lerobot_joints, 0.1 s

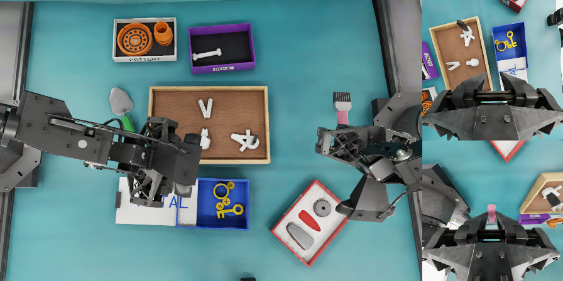R joints 23 -14 51 -23 68 -49, -4 -268 100, 42 -4 -91, 9 100 0, 18. L joints -10 3 32 3 30 -1, -64 62 94, -4 -43 -90, -98 19 -4, 36. Camera -128 -3 673, 20 0 -98, -2 -100 0
{"right_j1.pos": 23.3, "right_j2.pos": -14.1, "right_j3.pos": 50.7, "right_j4.pos": -23.4, "right_j5.pos": 67.8, "right_j6.pos": -49.2, "right_grip.pos": 29, "left_j1.pos": -10.1, "left_j2.pos": 3.3, "left_j3.pos": 31.6, "left_j4.pos": 3.3, "left_j5.pos": 29.8, "left_j6.pos": -0.7, "left_grip.pos": 57}

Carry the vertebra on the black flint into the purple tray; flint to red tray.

{"right_j1.pos": 23.3, "right_j2.pos": -14.1, "right_j3.pos": 50.7, "right_j4.pos": -23.4, "right_j5.pos": 67.8, "right_j6.pos": -49.2, "right_grip.pos": 0, "left_j1.pos": -9.9, "left_j2.pos": 3.0, "left_j3.pos": 31.4, "left_j4.pos": 3.2, "left_j5.pos": 29.5, "left_j6.pos": -0.5, "left_grip.pos": 56}
